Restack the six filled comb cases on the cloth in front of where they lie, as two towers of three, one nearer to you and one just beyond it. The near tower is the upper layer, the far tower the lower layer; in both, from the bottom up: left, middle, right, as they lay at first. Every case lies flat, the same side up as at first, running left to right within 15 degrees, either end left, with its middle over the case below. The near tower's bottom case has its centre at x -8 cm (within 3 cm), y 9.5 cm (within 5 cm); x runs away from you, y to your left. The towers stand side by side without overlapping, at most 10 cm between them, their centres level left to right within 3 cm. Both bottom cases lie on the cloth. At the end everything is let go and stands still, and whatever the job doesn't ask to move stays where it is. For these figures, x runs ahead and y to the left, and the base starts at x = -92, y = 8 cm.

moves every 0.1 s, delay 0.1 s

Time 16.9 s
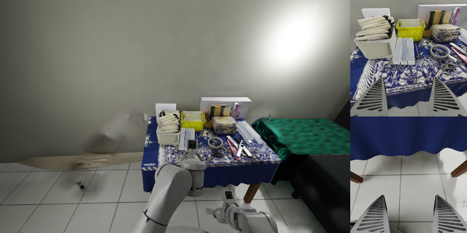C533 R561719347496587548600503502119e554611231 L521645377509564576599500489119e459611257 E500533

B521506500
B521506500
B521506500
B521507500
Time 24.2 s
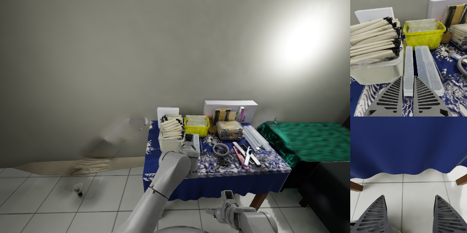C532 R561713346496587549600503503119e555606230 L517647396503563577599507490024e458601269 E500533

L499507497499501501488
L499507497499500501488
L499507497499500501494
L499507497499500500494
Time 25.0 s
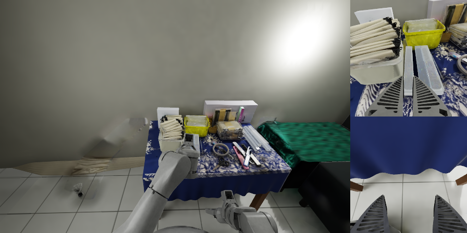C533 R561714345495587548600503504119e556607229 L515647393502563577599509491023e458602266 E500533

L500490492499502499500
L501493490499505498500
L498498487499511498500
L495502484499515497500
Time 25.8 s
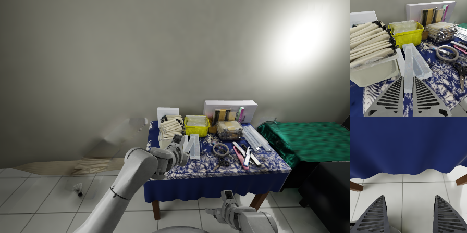C533 R561714345495587548600503504119e556607229 L514644381536564567588500453023e429596265 E500533

L480500480500528501500e421445514
L478500481501529501500
L478500483501528501500
L477501485501527502500
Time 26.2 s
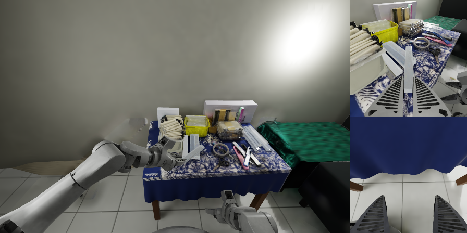C532 R561713346496587549600503503119e555606230 L510643372562564546560499420023e404578272 E500533

L481502486501526501500
L483504488501524500500
L487509490501520500500
L490511492501517500500
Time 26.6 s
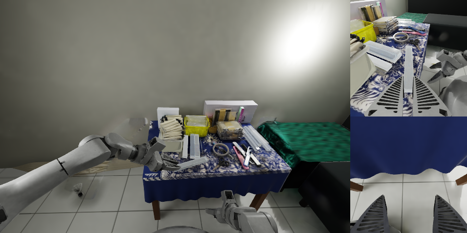C532 R561713346496587549600503503119e555606230 L505646365573565522529500404023e398566278 E500533

L494511494500512500500
L497509497500508500500
L500507498500504500500
L501506498
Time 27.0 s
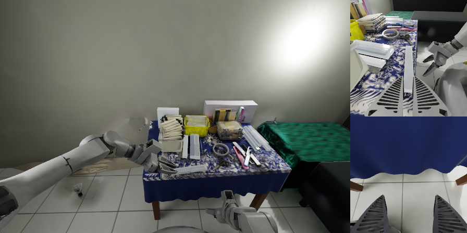C532 R561713346496587549600503503119e555606230 L503650364575565514518500402023e399565281 E500533

L501506497
L501506497
L501506497
L501506497
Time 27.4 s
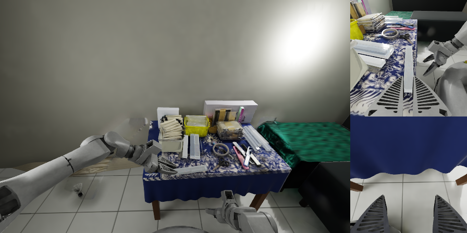C532 R561713346496587549600503503119e555606230 L503651364575565514517500402023e400566282 E500533

L500506497
L499506496
L499506496
L499506496
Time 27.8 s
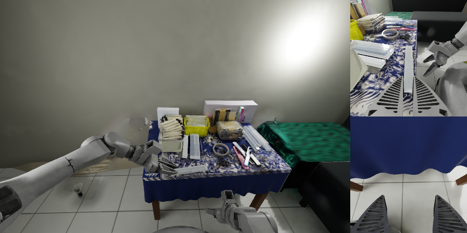C532 R561713346496587549600503503119e555606230 L503651364575564514517501402023e400566282 E500533

L499506496
L499506496
L499506496
L499506496
L499506496
L499506496
L499506496
L499506496
L499506496
L498506496
L498506496
L499506496499500500517
L499506496499500500517
L498506495499500500513
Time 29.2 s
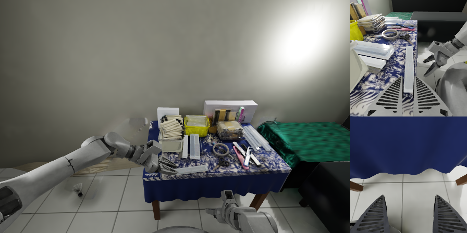C532 R561713346496587549600503503119e555606230 L503651364576564514517501402036e400566282 E500533

L498506495
L498506496
L498505497
L498504497
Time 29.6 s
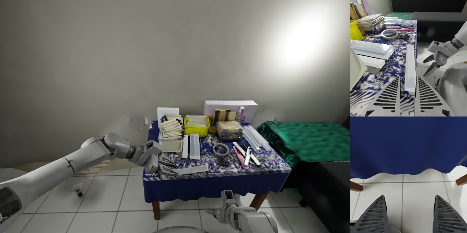C532 R561713346496587549600503503119e555606230 L503651364576564514517501402039e400566281 E500533

L498499497
L498491499
L499481500
L499474502
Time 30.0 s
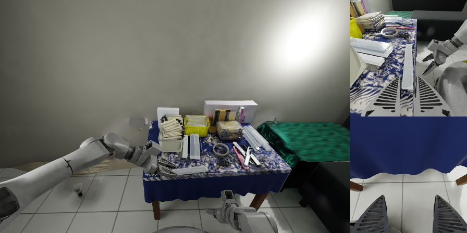C532 R561713346496587549600503503119e555606230 L502650363575565513518500402039e399565281 E500533

L502476504500498500500
L504481506500495500500
L509489510501490499494
L512496512500486499494
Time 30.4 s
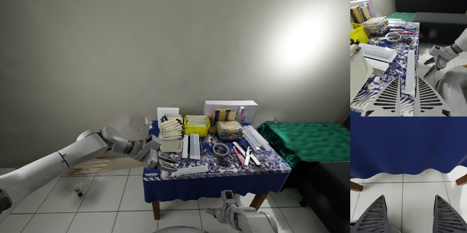C532 R561713346496587549600503503119e555606230 L503643367574565520525501403037e398564279 E500533

L516500511499481500488
L519499513499478500488
L523501512499475499488
L525501514499473499488
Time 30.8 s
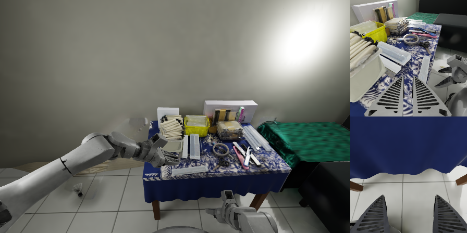C532 R561713346496587549600503503119e555606230 L507642376563565543556502417018e402573276 E500533

L529501512499473498490
L531500513499472498495
L533500513499472497500
L535498513499473497500
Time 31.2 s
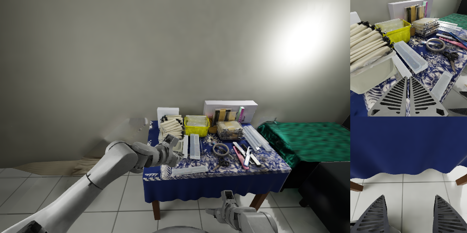C532 R561713346496587549600503503119e555606230 L514643384539565565584503447005e422591272 E500533

L530499514499475497500
L529499514499476497500e571515497
L525501512500479497500e560506499
L522500512500483497500
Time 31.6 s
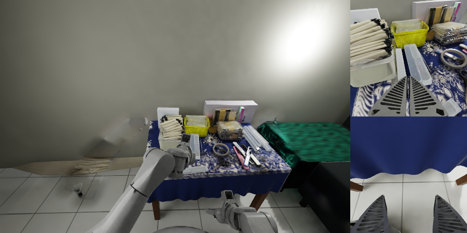C532 R561713346496587549600503503119e555606230 L522645391515565575598502479005e449600271 E500533

L515500509500488498500
L513499506500492499500
L506497504501496499500
L504496503
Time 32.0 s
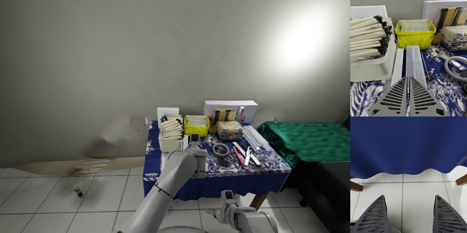C532 R561713346496587549600503503119e555606230 L526646393506565576600501491005e460600271 E500533

L501497502e504501498
L501497501e504501497
L502499500
hold
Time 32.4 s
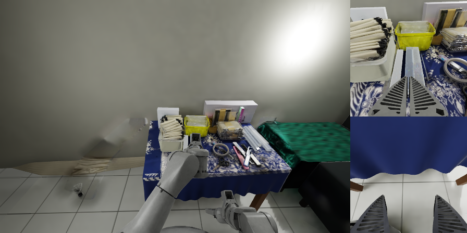C532 R561713346496587549600503503119e555606230 L526645393506564576600501491005e461600271 E500533

hold
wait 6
L500502500
L500505500
L500508500
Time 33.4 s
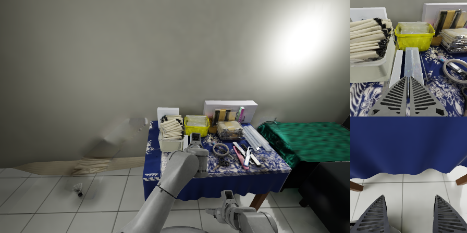C532 R561713346496587549600503503119e555606230 L527645394507564577600500491005e461600271 E500533

L499510499
L497507498
L495504498
L492504498
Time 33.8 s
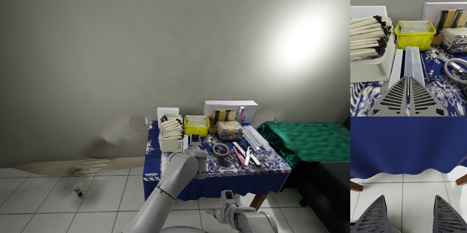C532 R561713346496587549600503503119e555606230 L526646394507564577600500491005e461600271 E500533

L490504498
L490504498
L493504497e500503494
L496504497e502502495
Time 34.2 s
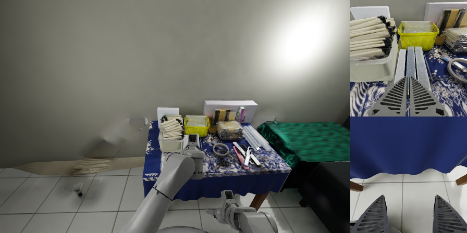C532 R561713346496587549600503503119e555606230 L523646394507563577600500491005e459600270 E500533

L499504497
L500501497
L500497498
L500494498
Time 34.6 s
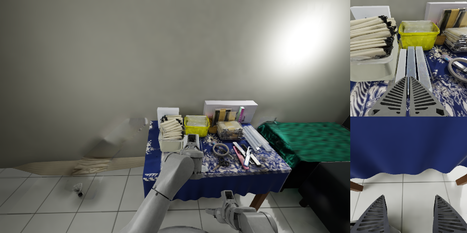C532 R561713346496587549600503503119e555606230 L523646394507564577600500491005e460601269 E500533

L500493499
L501496500499500500528
L502499500499500500528
L502500499500500500516
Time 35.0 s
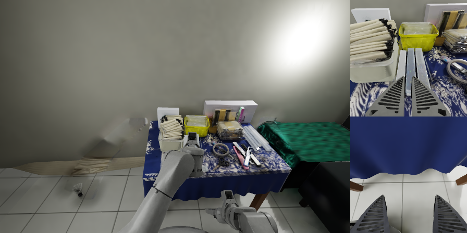C532 R561713346496587549600503503119e555606230 L523644394507564577600500491029e461601269 E500533

L501502499
L501502499
L500502498
L500502498
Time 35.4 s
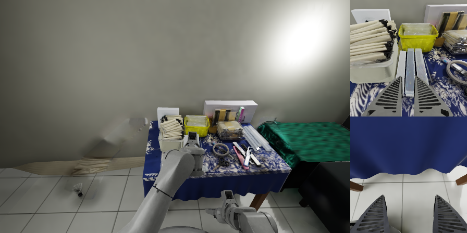C532 R561713346496587549600503503119e555606230 L523644394507564577600500491031e461600269 E500533

L500502499
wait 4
L501501500
L502500500500501500500
L503500501500502500500
L504499502
L503501501
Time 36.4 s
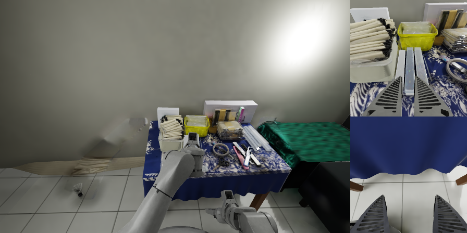C532 R561713346496587549600503503119e555606230 L523644394507564576600500490031e460600270 E500533

L502505500
L501508500
L501511500
L500511500
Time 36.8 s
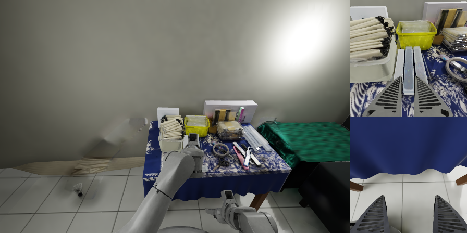C532 R561713346496587549600503503119e555606230 L524647394508564576599500489031e460600270 E500533

L499508501
L499504501
hold
L500500501500501501494
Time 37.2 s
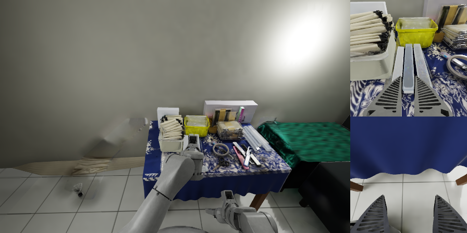C532 R561713346496587549600503503119e555606230 L524649394508564576599500490031e459601270 E500533

L500500501500501501494
L499500501500500500488
L500500500500500500488
L500500500500500500488
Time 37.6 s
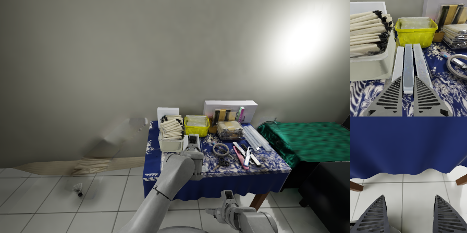C532 R561713346496587549600503503119e555606230 L524649394508564576599501489027e459600270 E500533

L500500500500500500494
L500500500500500500494
L500497499500500500494
L499493497500500500504
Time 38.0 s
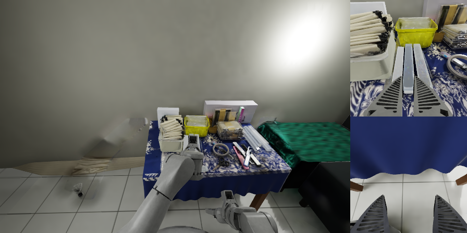C532 R561713346496587549600503503119e555606230 L524649394508564576599501489027e459600270 E500533

L499488496
L499486496
L500488497
L501490498
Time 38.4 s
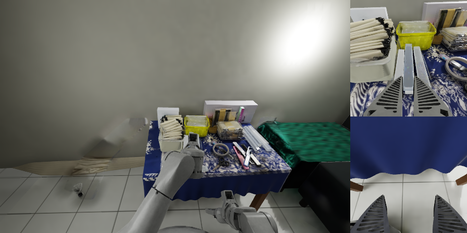C532 R561713346496587549600503503119e555606230 L524644393508564576599501489027e460601269 E500533

L501495499
L501498499
hold
hold
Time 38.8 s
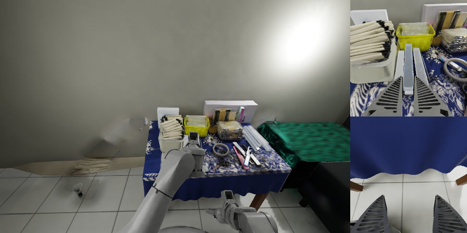C532 R561713346496587549600503503119e555606230 L524643392508564576599501489027e460601269 E500533

hold
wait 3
L499500498500503500500
L497500496500505500500
L492501492500510500500
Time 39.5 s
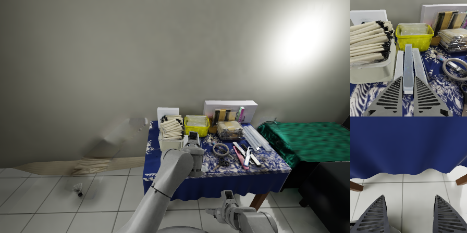C532 R561713346496587549600503503119e555606230 L524642392511564576599500486027e456601269 E500533

L490502489500515500500
L484503486500519501500
L481502483500522502500
L477501482501525502500
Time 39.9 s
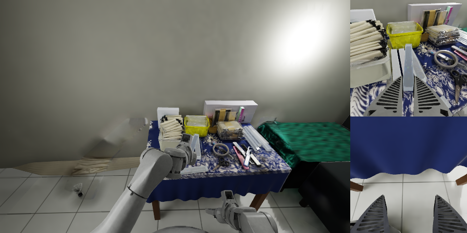C532 R561713346496587549600503503119e555606230 L522643385531564570592498460027e437598270 E500533

L475501482501527502500e414459515
L472501483501528502500e417446516
L469500485502529503500
L470499485502528502500
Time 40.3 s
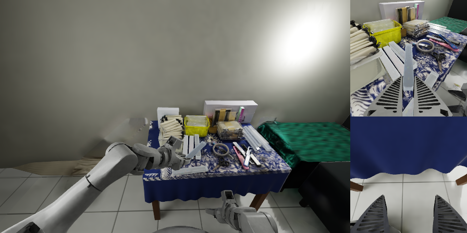C532 R561713346496587549600503503119e555606230 L517643374558564550567498426027e410583274 E500533

L469499487502527502500
L473500488502525502500
L476501490502523501500
L481502492502520501500
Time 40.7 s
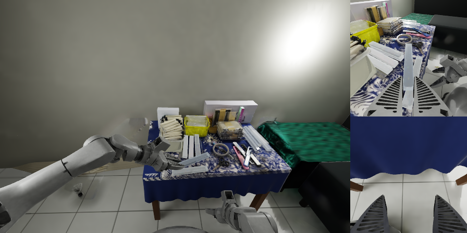C532 R561713346496587549600503503119e555606230 L509644366572564526535498406027e398567278 E500533

L484504494502517501500
L489505496501512500500
L493506498501508500500
L497506499501504500500
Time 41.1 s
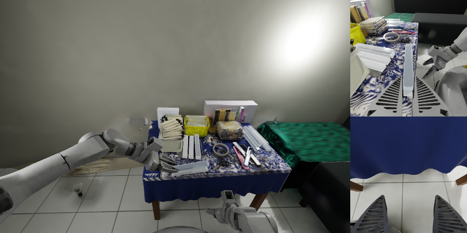C532 R561713346496587549600503503119e555606230 L504646363575564514518500402027e398563281 E500533

L499506500
L499507499
L499508498
L499508498
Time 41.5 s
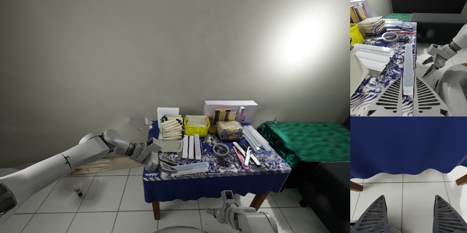C532 R561713346496587549600503503119e555606230 L504647363576564513517500401027e399564282 E500533

L499507498
L499505499
L499504499
L499503498
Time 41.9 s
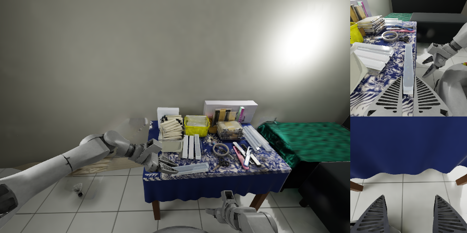C532 R561713346496587549600503503119e555606230 L504648363576564513517500401027e399564282 E500533

L499502498
L499502498
L499502499
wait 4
L500500500499500501514
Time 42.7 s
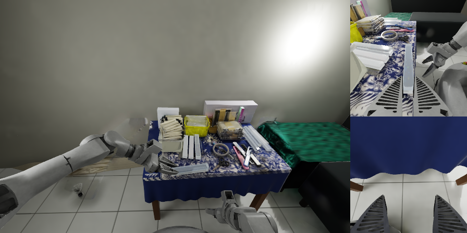C532 R561713346496587549600503503119e555606230 L504649363576564513517500401027e399564282 E500533

L500500500500500500513
L500499501500500500509
hold
hold
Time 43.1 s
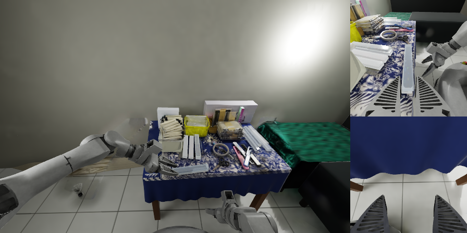C532 R561713346496587549600503503119e555606230 L504649363576564513516500401038e399564282 E500533

hold
L499497500
L498493500
L498487500
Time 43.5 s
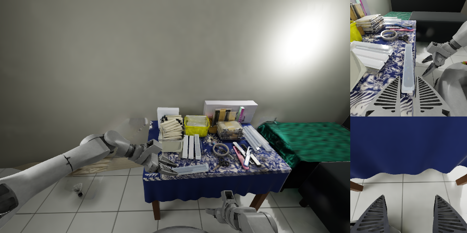C532 R561713346496587549600503503119e555606230 L503648363575565513517500401038e399564282 E500533

L498484499
L501486501500497500500
L504489504500495500500
L510495507500489500495
